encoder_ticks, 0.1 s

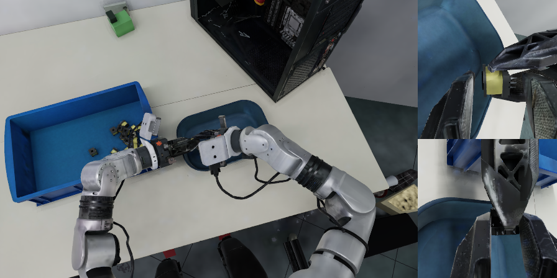R joints -62 -59 52 1 24 7 39, 358 -44 131, 40 72 -57, 83 -2 56, 14. L joints -65 28 -23 36 -68 62 -36, 359 -32 131, 17 -95 -27, -54 -32 78, 32. Camera 118 -9 761, 35 -9 -93, -25 -97 0
1348,1377,2644,2056,2324,2124,2490,14,1313,2368,1782,2463,1272,2749,1637,32

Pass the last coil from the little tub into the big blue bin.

1348,1377,2644,2056,2324,2124,2490,0,1311,2361,1778,2466,1276,2745,1642,0
